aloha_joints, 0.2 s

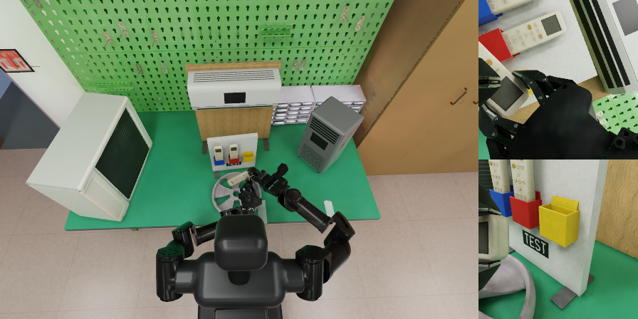R joints -36 -43 59 -98 -138 -1 -25, 560 -68 170, 63 59 -50, -31 -40 -87, 46. L joints -30 12 -77 -78 17 4 67, 523 -47 163, 99 -4 13, 1 -92 -40, 0. Camera -94 -1 1394, 52 0 -86, 0 -100 0
[-0.521, 0.212, -1.349, -1.355, 0.296, 0.077, 1.163, 0.00, -0.623, -0.758, 1.022, -1.713, -2.414, -0.012, -0.430, 0.43]

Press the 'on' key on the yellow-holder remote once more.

[-0.529, 0.187, -1.349, -1.320, 0.295, 0.069, 1.157, 0.00, -0.623, -0.758, 1.022, -1.713, -2.414, -0.012, -0.430, 0.04]
